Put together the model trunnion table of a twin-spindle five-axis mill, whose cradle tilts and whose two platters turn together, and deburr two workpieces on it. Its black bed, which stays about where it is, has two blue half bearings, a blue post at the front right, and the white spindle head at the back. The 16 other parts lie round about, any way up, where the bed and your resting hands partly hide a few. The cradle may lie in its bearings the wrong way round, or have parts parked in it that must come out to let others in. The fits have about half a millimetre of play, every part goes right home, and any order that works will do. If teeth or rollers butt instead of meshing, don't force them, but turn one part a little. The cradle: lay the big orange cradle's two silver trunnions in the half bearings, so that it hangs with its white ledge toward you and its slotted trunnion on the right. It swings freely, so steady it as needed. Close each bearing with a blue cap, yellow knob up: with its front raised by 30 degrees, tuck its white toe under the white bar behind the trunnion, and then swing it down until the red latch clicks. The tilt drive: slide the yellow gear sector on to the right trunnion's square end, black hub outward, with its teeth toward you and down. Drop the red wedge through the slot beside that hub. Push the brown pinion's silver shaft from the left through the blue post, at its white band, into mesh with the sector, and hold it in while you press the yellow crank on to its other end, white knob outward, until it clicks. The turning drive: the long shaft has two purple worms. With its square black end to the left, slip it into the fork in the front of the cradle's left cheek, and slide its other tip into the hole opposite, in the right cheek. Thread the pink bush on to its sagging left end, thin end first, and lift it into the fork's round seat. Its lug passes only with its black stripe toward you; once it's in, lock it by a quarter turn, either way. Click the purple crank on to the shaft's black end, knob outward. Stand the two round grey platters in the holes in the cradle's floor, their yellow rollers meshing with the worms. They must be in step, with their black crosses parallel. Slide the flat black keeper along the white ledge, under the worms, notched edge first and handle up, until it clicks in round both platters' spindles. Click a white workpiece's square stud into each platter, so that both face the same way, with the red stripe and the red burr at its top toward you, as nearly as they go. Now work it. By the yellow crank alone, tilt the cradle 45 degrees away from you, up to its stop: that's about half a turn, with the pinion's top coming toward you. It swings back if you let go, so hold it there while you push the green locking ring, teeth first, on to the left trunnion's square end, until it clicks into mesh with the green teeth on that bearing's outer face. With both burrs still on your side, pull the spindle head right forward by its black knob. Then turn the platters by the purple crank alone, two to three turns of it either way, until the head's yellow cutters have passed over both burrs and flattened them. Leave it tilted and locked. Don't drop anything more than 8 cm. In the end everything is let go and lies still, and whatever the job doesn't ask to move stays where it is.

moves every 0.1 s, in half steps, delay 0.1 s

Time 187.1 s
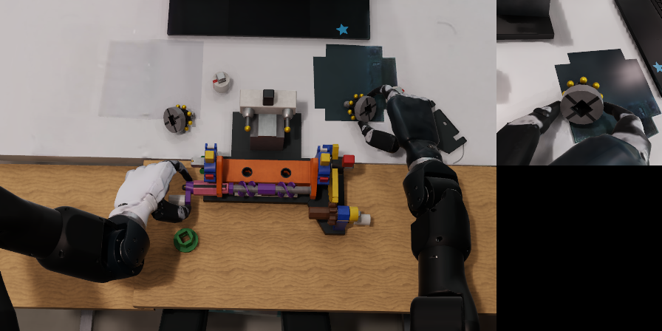C570 R553771374441569542530470591043e566733276 L477765336558581502499498600037e419687303

R500498502500500500487
R504484502
R508470501
R508456499
R512452499
R512472497
